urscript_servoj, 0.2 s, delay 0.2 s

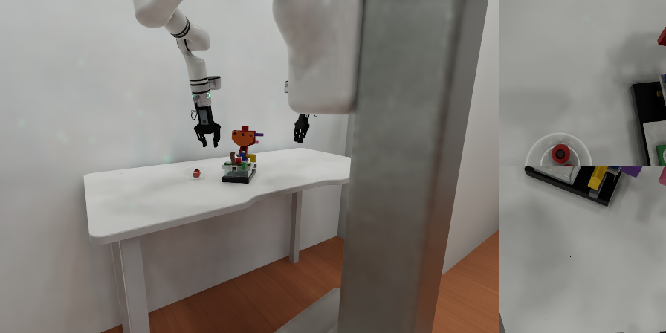R joints 44 62 -146 -102 81 54 -15, 290 -203 129, 7 20 -98, 92 -38 -1, 33. L joints -52 -77 -43 -84 -77 59 184, 377 152 134, 16 -23 -96, -79 -61 2, 35. Camera -428 576 273, 78 -58 -24, -60 -80 0
servoj([0.7755, 1.0803, -2.5405, -1.7715, 1.4074, 0.9364, -0.2549]) # right
rq_move(118) # right
servoj([-0.9004, -1.3425, -0.7504, -1.4609, -1.3364, 1.0332, 3.2046]) # left
rq_move(111) # left

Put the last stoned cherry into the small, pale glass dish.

rq_move(116) # right
servoj([-0.7852, -1.2197, -0.7667, -1.7949, -1.2656, 0.9941, 3.1190]) # left
rq_move(109) # left
